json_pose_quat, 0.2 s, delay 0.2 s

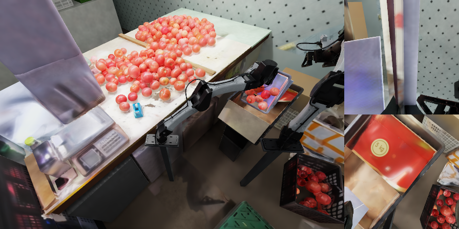R 314 -469 317, 47 0 -88, -3 -100 -2, 98. L 313 -286 287, 71 -68 -16, 12 -11 99, 3. Camera -468 177 855, 62 11 -78, 9 -99 -8
{"right": {"position": [0.314, -0.469, 0.317], "rotation": [0.004, -0.970, 0.017, -0.241], "gripper": 0.098}, "left": {"position": [0.313, -0.286, 0.287], "rotation": [0.595, 0.702, 0.299, 0.252], "gripper": 0.003}}

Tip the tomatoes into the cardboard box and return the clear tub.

{"left": {"position": [0.332, -0.311, 0.227], "rotation": [0.625, 0.679, 0.282, 0.261], "gripper": 0.000}}
